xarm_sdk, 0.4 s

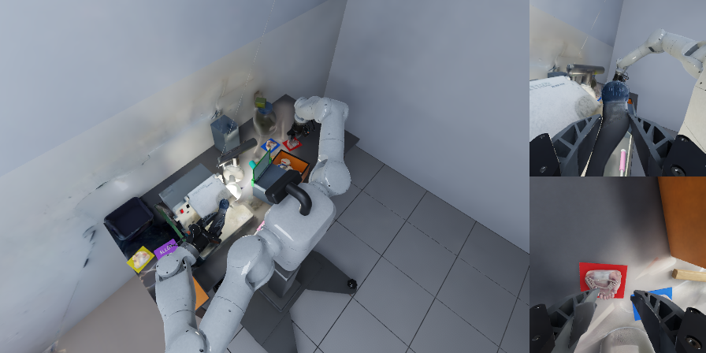R 413 -549 98, 12 4 -99, 18 98 6, 46. L 242 144 323, 21 -97 -13, -94 -24 23, 34. Camera -181 348 1260, 38 -41 -83, -72 -69 1
right.set_servo_cartesian([412.8, -548.9, 97.6, 176.4, 6.5, 168.9])
right.set_gripper_position(492)
left.set_servo_cartesian([241.7, 144.1, 323.3, 120.3, -74.9, -17.0])
left.set_gripper_position(362)

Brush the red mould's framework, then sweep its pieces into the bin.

right.set_servo_cartesian([369.4, -489.0, 168.6, 167.5, 2.5, 174.5])
right.set_gripper_position(846)
left.set_servo_cartesian([219.7, 246.7, 256.7, 134.4, -78.1, -10.4])
left.set_gripper_position(253)
